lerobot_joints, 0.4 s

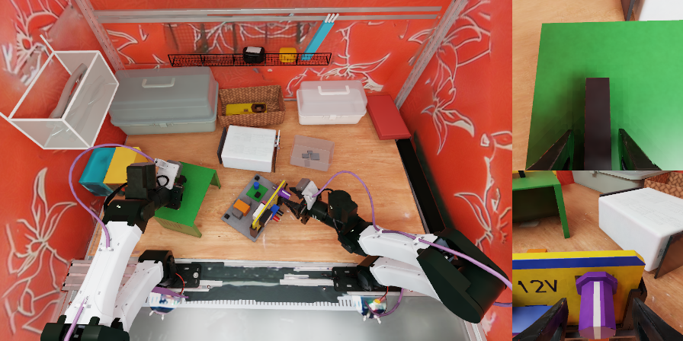R joints 37 68 9 43 -15 -5, 229 -69 106, 57 78 -27, 81 -59 1, 45. L joints -2 44 37 -43 8 10, 235 278 139, 63 -15 -76, -24 -97 -1, 29. Camera -117 12 845, 51 3 -86, 2 -100 -2
{"right_j1.pos": 37.5, "right_j2.pos": 68.4, "right_j3.pos": 9.0, "right_j4.pos": 42.8, "right_j5.pos": -15.3, "right_j6.pos": -4.8, "right_grip.pos": 48, "left_j1.pos": -1.6, "left_j2.pos": 44.0, "left_j3.pos": 36.8, "left_j4.pos": -42.8, "left_j5.pos": 7.7, "left_j6.pos": 10.5, "left_grip.pos": 31}

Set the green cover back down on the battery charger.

{"right_j1.pos": 36.8, "right_j2.pos": 65.2, "right_j3.pos": 8.6, "right_j4.pos": 39.7, "right_j5.pos": -16.4, "right_j6.pos": -5.5, "right_grip.pos": 49, "left_j1.pos": -1.1, "left_j2.pos": 44.7, "left_j3.pos": 39.1, "left_j4.pos": -44.6, "left_j5.pos": 8.3, "left_j6.pos": 11.0, "left_grip.pos": 0}
